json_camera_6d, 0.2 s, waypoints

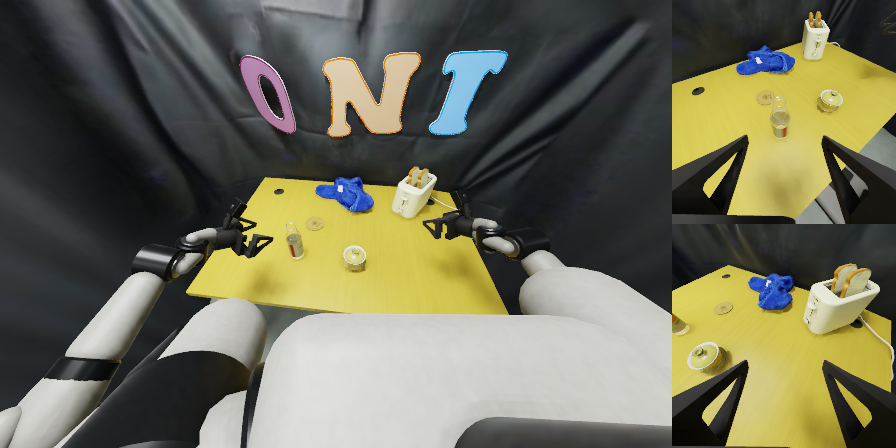R 343 -15 646, -36 -21 91, 91 -29 29, 89. L -231 25 581, 58 -11 81, 74 48 -47, 89. Base. Camera 681, 0 -70 -72
{"right": {"position": [0.343, -0.015, 0.646], "rotation": [-0.202, -0.933, -0.299, 0.911, -0.291, 0.293], "gripper": 0.089}, "left": {"position": [-0.231, 0.025, 0.581], "rotation": [0.339, -0.870, -0.358, 0.741, 0.482, -0.468], "gripper": 0.089}, "base": [0.000, 0.000, 0.000]}

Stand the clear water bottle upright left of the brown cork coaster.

{"right": {"position": [0.343, -0.015, 0.646], "rotation": [-0.202, -0.933, -0.299, 0.911, -0.291, 0.293], "gripper": 0.089}, "left": {"position": [-0.231, 0.025, 0.581], "rotation": [0.338, -0.870, -0.358, 0.742, 0.481, -0.467], "gripper": 0.089}, "base": [0.010, -0.002, 0.000]}
